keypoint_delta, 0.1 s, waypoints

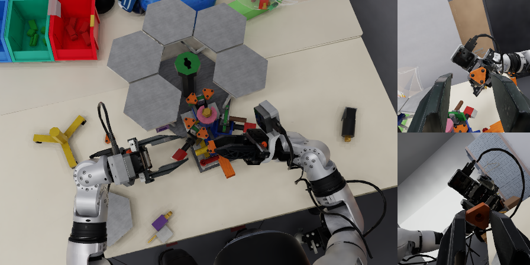R 35 704 202, -91 -40 -11, -35 59 72, 21. L -35 683 191, 95 -22 23, 29 31 -91, 36. Camera 929, 0 95 31, 100 0 0

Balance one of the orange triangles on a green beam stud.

R497497499496510511510485480 L510518509499497489506496480
